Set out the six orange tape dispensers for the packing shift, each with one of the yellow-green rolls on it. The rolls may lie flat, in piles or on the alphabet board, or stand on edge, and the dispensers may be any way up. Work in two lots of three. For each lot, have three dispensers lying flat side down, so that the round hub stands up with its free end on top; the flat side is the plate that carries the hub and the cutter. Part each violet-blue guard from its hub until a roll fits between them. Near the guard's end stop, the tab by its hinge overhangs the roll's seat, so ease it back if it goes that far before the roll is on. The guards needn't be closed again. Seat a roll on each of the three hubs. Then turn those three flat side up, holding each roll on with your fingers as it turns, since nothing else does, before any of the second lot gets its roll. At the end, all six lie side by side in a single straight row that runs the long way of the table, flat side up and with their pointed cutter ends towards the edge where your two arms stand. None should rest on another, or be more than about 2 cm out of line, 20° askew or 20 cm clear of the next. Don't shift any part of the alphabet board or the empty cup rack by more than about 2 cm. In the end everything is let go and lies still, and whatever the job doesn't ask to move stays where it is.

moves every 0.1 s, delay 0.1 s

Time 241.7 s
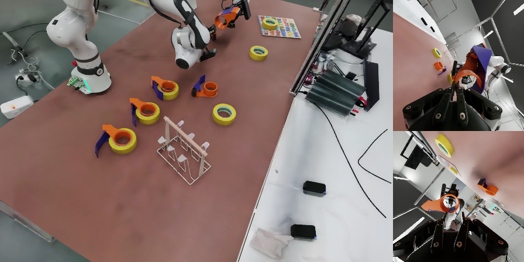C553 R533660553543499590431565533041e434567475 L556666570457511411449415514008e539562686

R495498500 L522514533511515439493
R495499499 L522515533512522439493
R496500499 L522518533514526441493
R496499499 L524520532515532444493
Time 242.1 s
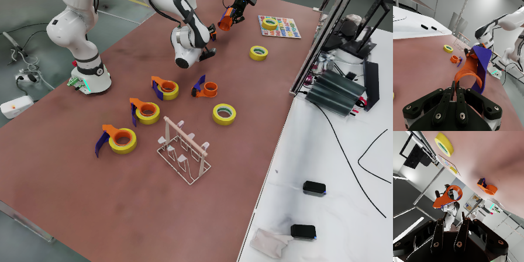C553 R532659553542499591431565532041e433567475 L565670579462549422411458517008e529555690

R497499499 L525521531515536447493
R497499499 L527522530517540452493
R498499499 L528522529518543456493
R498499499 L530523528520547461493
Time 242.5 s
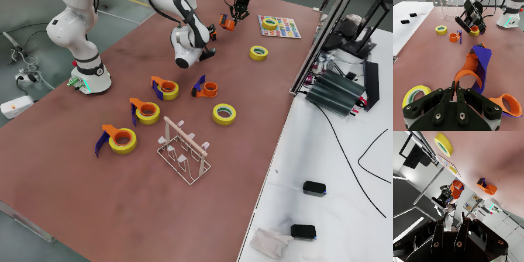C553 R532659553542500591431565532041e433567475 L573675590474581447412503547008e523552691

R498499499 L530523527522549465493
R498499499 L529524525524549471493
R498499499 L529527522525548476493
R498499499 L522539516522539485493
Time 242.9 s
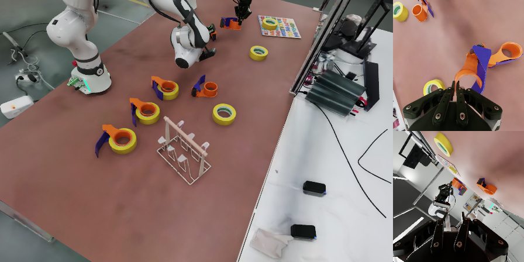C553 R532659553542500591431565532041e433567475 L583679600492597479450514585008e522552689

R499499499 L517549512519531491493
L511559507513521496493
L506565504509513500493
L505557501505508501493
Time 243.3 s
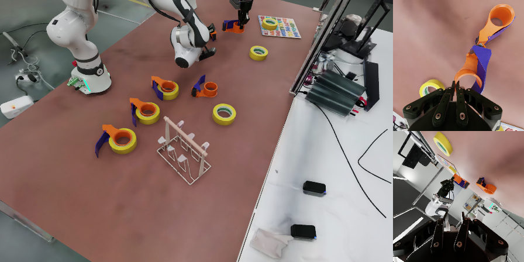C553 R531659553541500591430565531041e432566475 L587689604501600497476503597008e525556683

L504546499503506501493
L504530499502506501493
L503518499502506501493
L502511500501505501493
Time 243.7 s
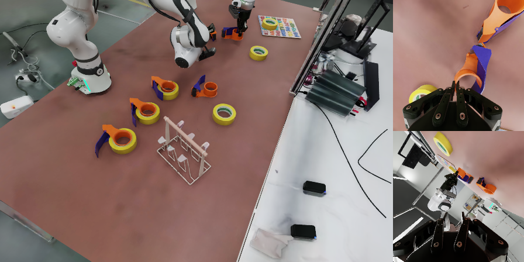C553 R531659553541500591430565531041e432566475 L588700604500600499478501597008e530561678

L501509501501505501493
L500510502502505501493
L500510503502505501493
L500510503502505501493
L500510503502505501493
L500511503502505501493
L499511503502505501493
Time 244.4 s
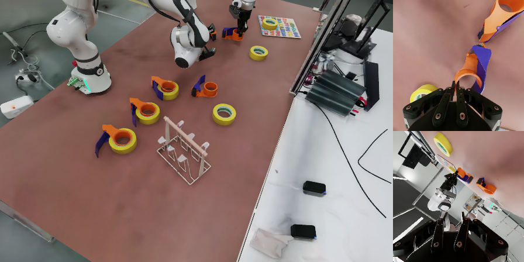C553 R531659553541500591430565531041e432566475 L589700603501600499478501598008e530561677

L499510503502504501493
L499510502502503501493
L499509502501503501493
L499509502501503501493
L499509502501503501493
L499509502501503501493
L499509502501503501493
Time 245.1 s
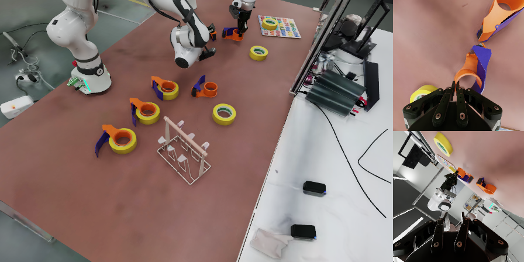C553 R531659553541500591430565531041e432566475 L589700603501600499480501598008e530562677

L499508501
L500506501
L501503499
L502501498
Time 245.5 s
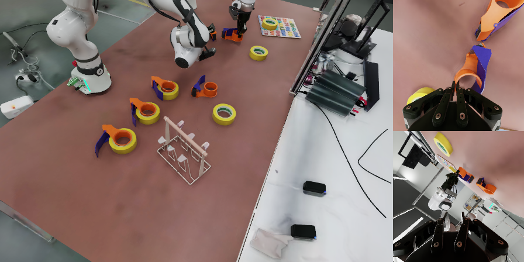C553 R531659553541500591430565531041e432566475 L588702604500600500482500598008e531562677

L502500498
L502500498
L502500498
L502500498
L501505498501503500493
L499510499501506501493
L498516500502509501493
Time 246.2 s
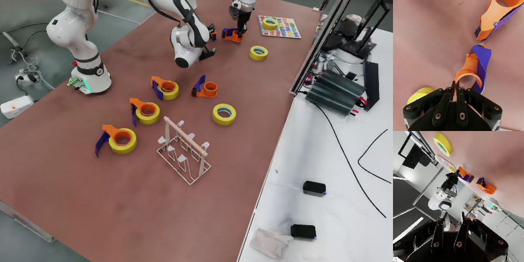C553 R531659553541500591430565531041e432566475 L588703604500600500484500599008e531563676

L497518500502510501493
L497516498502509501493
L498513497501507501493
L498509496500504501493
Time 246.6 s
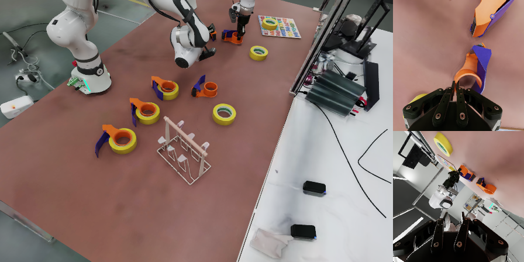C553 R531659553541500591430565531041e432566475 L588708605499600503493497600008e533565674

L499507497
L499506497
L498505498
L498504498500501500522
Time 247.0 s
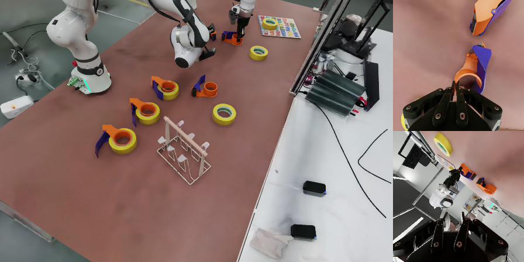C553 R531659553541500591430565531041e432566475 L588710605499600503495497600008e534566673

L498502498500500500522
L498502498500500500522
L498502498500500501511
L498502498
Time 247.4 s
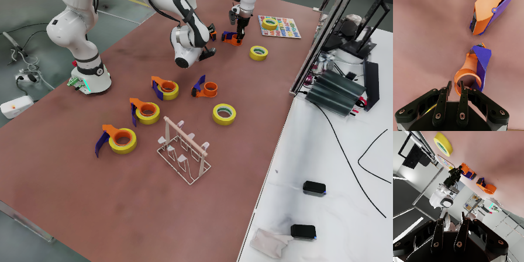C553 R531659553541500591430565531041e432566475 L588710604499600503496497600030e534567673

L498502499
L497502499
L497502499
L497502499
L497502499
L497502499
L497502500
L498502500
L499495501
L500489501
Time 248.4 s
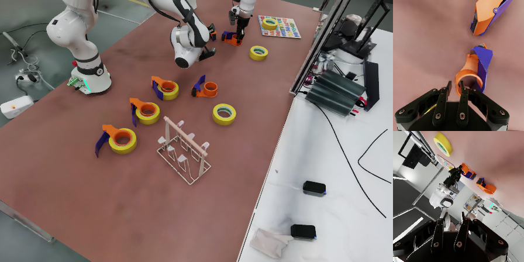C553 R531659553541500591430565531041e432566475 L587711604499600503496497600030e534567673

L498478502500497500500
L495469504500494500500
L487469509501480500492
L479473514501467500492
